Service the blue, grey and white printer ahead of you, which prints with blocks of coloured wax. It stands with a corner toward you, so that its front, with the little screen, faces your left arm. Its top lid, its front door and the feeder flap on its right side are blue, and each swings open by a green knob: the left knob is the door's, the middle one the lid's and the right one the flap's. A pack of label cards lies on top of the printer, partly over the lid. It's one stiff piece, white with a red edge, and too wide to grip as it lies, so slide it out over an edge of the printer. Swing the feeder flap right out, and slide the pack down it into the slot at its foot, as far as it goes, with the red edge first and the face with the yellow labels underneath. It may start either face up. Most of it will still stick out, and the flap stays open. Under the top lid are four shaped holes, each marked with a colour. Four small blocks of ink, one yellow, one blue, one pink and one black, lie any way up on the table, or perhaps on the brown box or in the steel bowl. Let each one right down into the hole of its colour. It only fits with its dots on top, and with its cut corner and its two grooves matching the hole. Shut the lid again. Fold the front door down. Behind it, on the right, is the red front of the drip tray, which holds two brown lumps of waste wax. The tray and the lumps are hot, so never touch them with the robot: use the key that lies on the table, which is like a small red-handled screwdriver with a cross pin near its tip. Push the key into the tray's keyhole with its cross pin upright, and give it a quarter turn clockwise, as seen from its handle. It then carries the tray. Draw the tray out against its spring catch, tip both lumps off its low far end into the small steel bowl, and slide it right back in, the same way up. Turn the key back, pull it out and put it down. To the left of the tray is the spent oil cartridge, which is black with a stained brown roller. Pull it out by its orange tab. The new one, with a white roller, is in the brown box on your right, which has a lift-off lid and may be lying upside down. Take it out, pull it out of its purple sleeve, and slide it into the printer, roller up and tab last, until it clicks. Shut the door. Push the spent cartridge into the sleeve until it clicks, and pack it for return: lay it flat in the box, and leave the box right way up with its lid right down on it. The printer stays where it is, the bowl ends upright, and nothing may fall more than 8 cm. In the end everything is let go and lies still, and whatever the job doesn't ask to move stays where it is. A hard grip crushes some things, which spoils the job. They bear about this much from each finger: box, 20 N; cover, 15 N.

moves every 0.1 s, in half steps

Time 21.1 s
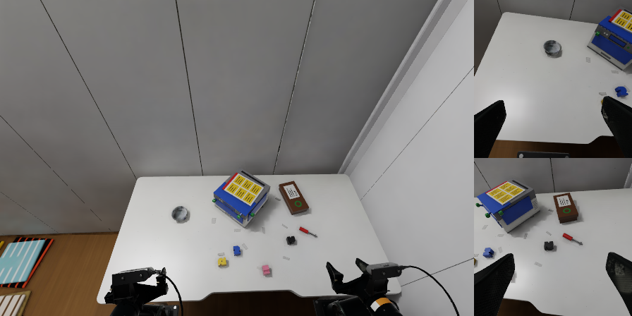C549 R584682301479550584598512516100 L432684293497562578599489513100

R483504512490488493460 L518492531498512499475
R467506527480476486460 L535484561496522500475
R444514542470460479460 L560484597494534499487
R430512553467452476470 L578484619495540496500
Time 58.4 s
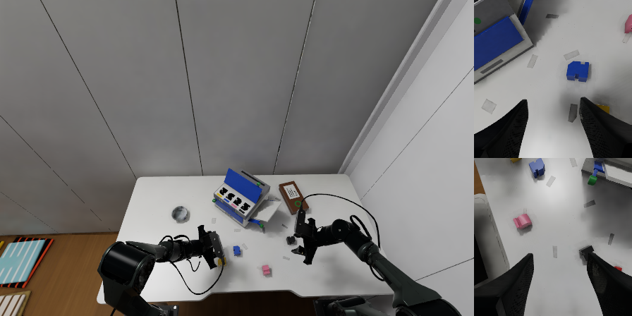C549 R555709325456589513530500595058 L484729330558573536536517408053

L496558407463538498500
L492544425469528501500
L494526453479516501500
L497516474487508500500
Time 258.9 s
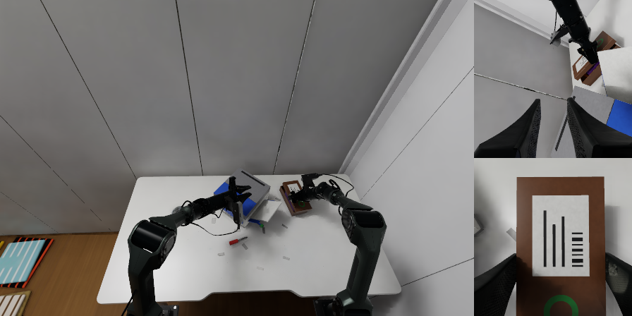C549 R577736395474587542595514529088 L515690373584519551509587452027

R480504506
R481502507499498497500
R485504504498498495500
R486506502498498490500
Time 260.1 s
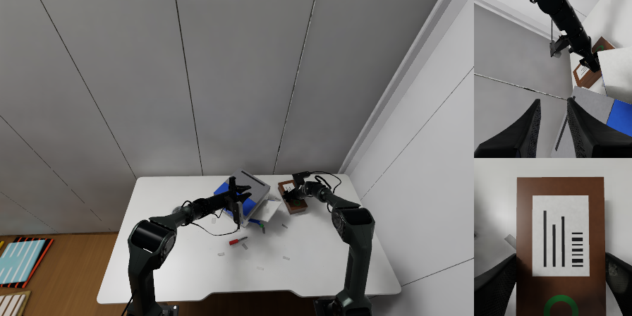C549 R572739398487590541596502528088 L515690373584519551509587452027

R493512497
R494514495
R494514495
R493510497
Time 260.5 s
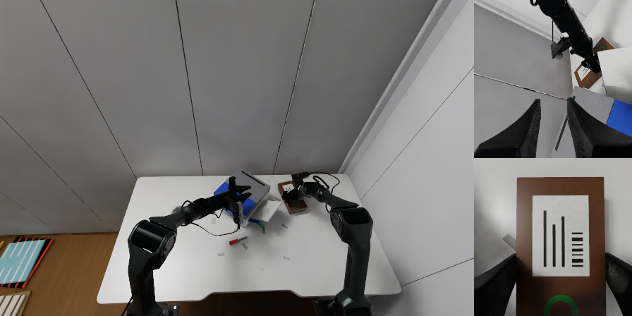C549 R572740398488591540596501528088 L515690373584519551509587452027

R495506497
R495504497
R495504497
R495504497
R495504497
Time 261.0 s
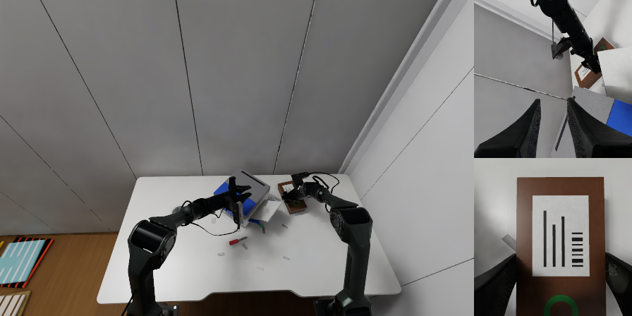C549 R572740398488591540596500528088 L515690373584519551509587452027

R495504497
R495502497
R497502496
hold
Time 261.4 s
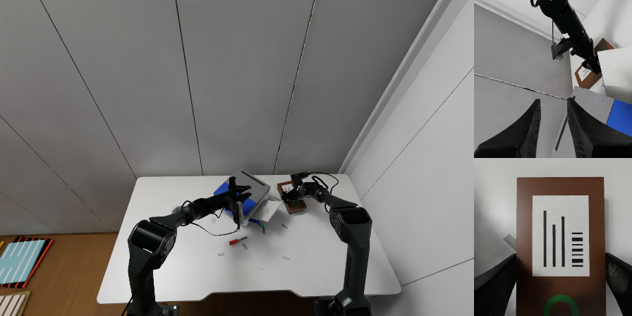C549 R572740398488591540596500528088 L515690373584519551509587452027

hold
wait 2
R501502498500500500514
R501502498500500500512
R501502498500500500506
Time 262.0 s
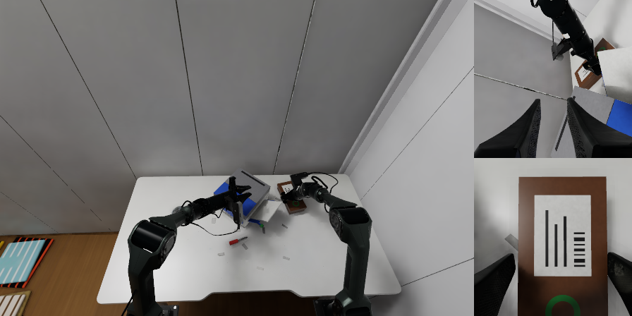C549 R571741397488591540596500528099 L515690373584519551509587452027

hold
R504480500
R503460499
R503442499
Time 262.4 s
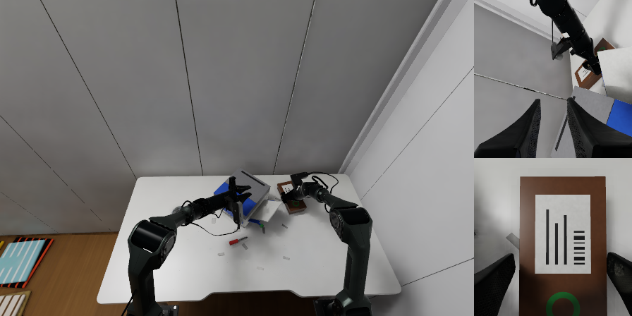C549 R571739397488591539596500528099 L515690373584519551509587452027

R502428501
R505406494
R509390482
R509396477
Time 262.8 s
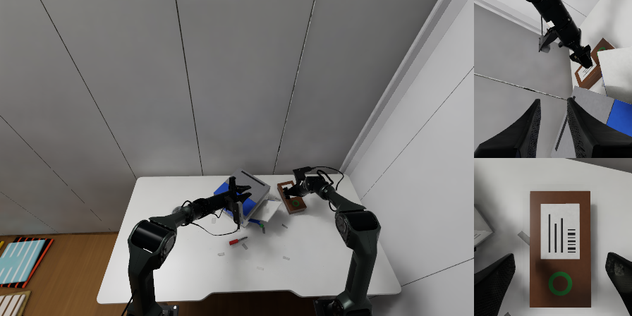C549 R572726395488591540596501528099 L515690373584519551509587452027

R509412480
R508446488
R505470494
R505484498
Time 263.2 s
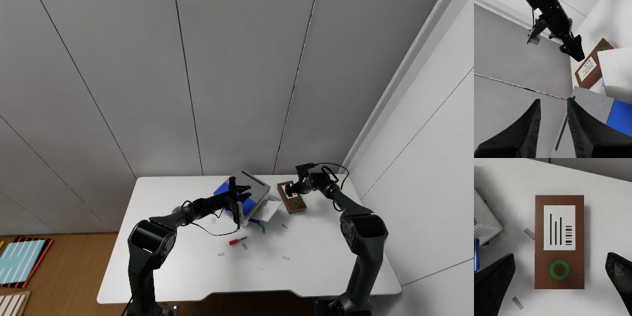C549 R572719393488591540596501529099 L515690373584519551509587452027

R504486500
R504484500
R504484500
R504486502
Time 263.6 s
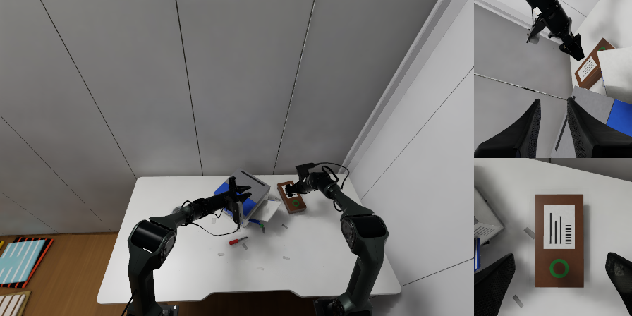C549 R572718393488591539596500529099 L515690373584519551509587452027

R504490502
R504496502
hold
hold
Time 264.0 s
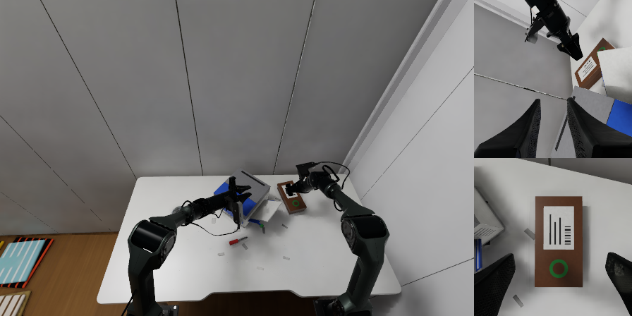C549 R572717393488591540596500529099 L515690373584519551509587452027

hold
hold
hold
hold
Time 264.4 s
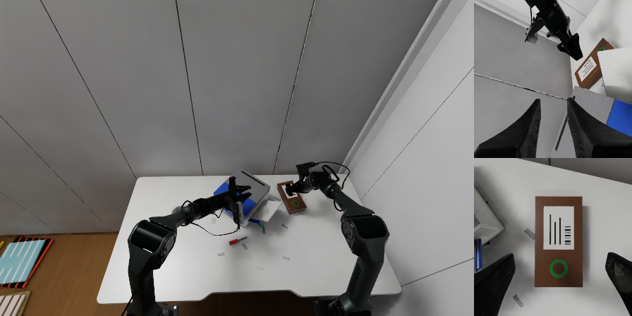C549 R572717393488591540596500529099 L515690373584519551509587452027

hold
hold
hold
hold
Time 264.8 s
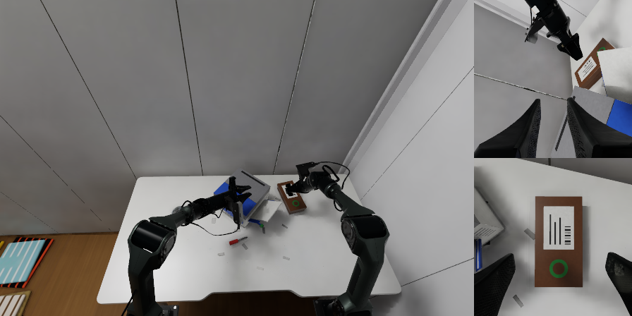C549 R572717393488591540596500529099 L515690373584519551509587452027

hold
hold
hold
